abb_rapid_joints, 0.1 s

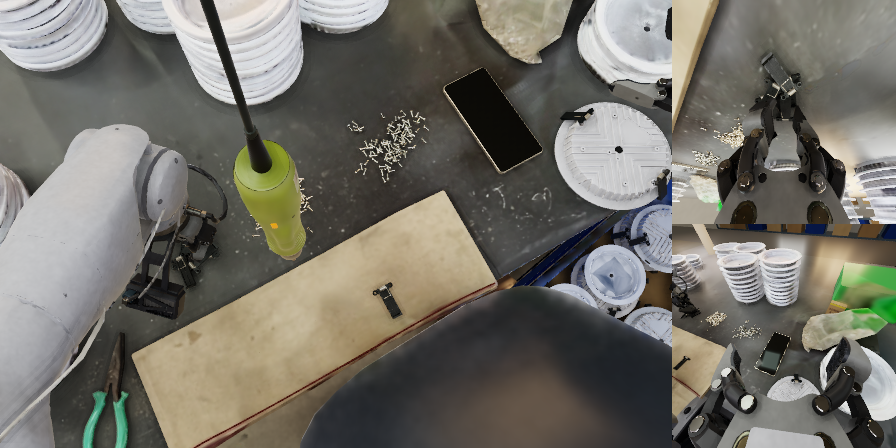R joints -90 -51 155 -121 0 -28 79, 354 -454 239, 90 36 -23, 37 -93 1, 121. L joints -42 -80 54 -79 134 5 57, 471 118 27, 0 0 -100, 69 73 0, 21. Camera 193 31 791, 25 -14 -96, -48 -88 0
T_ROB_R: MoveAbsJ [-90.3,-50.8,154.9,-120.7,0.2,-27.6,79.5], vmax, fine, tool0;
T_ROB_R: g_MoveTo 120.6;
T_ROB_L: MoveAbsJ [-42.0,-80.3,53.8,-79.3,133.6,5.2,57.5], vmax, fine, tool0;
T_ROB_L: g_MoveTo 21.5;

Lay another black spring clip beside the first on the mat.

T_ROB_L: MoveAbsJ [-41.3,-80.5,54.1,-79.2,133.8,4.9,56.8], vmax, fine, tool0;
T_ROB_L: g_MoveTo 21.3;
